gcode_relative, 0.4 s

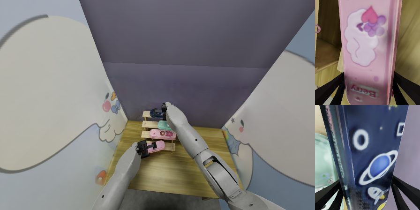R 748 -20 255, 50 -7 -87, 86 -9 50, 78. L 529 160 81, 38 -14 -92, -90 -27 -33, 75. Base. Camera 156 57 932, 72 0 -69, -1 -100 -1

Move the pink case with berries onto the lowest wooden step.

T1 G91 G1 X0.6 Y-1.6 Z-0.3 A0.0 B0.0 C0.0 S37.3
T2 G91 G1 X10.0 Y-0.5 Z-1.8 A0.0 B0.0 C0.0 S34.4
